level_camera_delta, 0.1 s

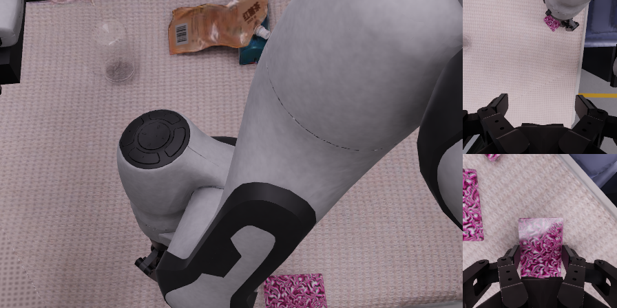R -70 799 276, 1 100 -1, -66 0 -75, 53. L -247 493 303, -1 100 2, 11 2 -99, 85. Camera 815, 0 87 48, 100 0 0

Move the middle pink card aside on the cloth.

R501499502500500500468
